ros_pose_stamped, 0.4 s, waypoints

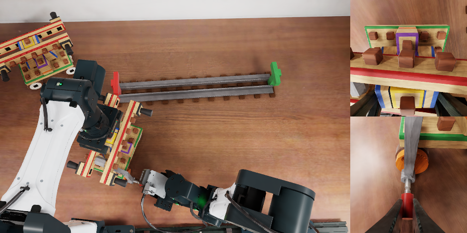R 145 116 31, 28 79 -54, 94 -34 1, 14. L 248 195 183, -4 -12 -99, 94 -34 0, 64. Camera 31 29 898, 35 0 -94, -3 -100 -1
right_pose: {position: {x: 0.1451, y: 0.1160, z: 0.0312}, orientation: {x: -0.717, y: -0.508, z: -0.392, w: 0.273}}
right_gripper: {position: 0.0138}
left_pose: {position: {x: 0.2478, y: 0.1953, z: 0.1833}, orientation: {x: 0.816, y: 0.575, z: -0.054, w: 0.038}}
left_gripper: {position: 0.0636}

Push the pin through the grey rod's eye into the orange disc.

right_pose: {position: {x: 0.1436, y: 0.1233, z: 0.0454}, orientation: {x: -0.714, y: -0.494, z: -0.409, w: 0.281}}
right_gripper: {position: 0.0000}
left_pose: {position: {x: 0.2468, y: 0.1959, z: 0.1783}, orientation: {x: 0.813, y: 0.578, z: -0.063, w: 0.030}}
left_gripper: {position: 0.0230}
